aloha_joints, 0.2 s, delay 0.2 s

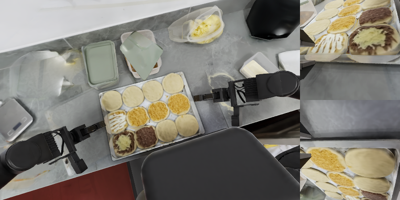R joints 64 -95 -25 -122 55 -21 0, 294 -213 44, 26 68 -68, -1 71 71, 25. L joints 40 105 -5 -121 -52 -15 10, 297 238 45, 26 -68 -68, 0 71 -71, 24. Camera 163 53 754, 25 -7 -97, -27 -96 0
[0.703, 1.824, -0.079, -2.115, -0.915, -0.270, 0.181, 0.23, 1.125, -1.650, -0.436, -2.131, 0.955, -0.371, -0.008, 0.24]

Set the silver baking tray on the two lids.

[0.806, 1.825, -0.005, -2.101, -0.928, -0.242, 0.185, 0.22, 1.162, -1.701, -0.426, -2.123, 0.939, -0.309, -0.027, 0.22]
